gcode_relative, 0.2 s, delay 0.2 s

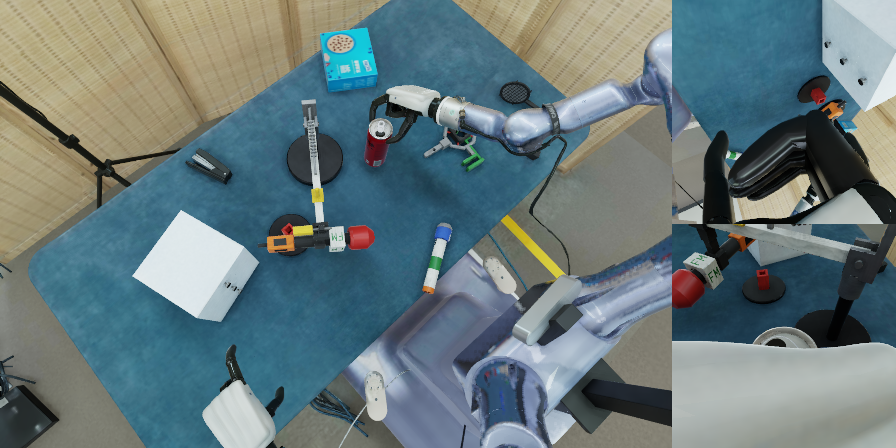R 523 -116 162, 11 84 -53, 99 -12 0, 55, tips -27 87 123, -43 129 141, -30 76 72, -48 78 65, -63 79 55. L 293 403 201, 39 -59 -71, 90 10 42, 105, tips 16 66 138, 28 158 139, 28 79 84, 44 75 72, 59 76 62. Camera 242 261 920, 22 -19 -96, -65 -76 0

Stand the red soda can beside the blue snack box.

T1 G91 G1 X36.3 Y-21.3 Z-10.5 A-0.1 B-0.1 C-2.2 S6.5
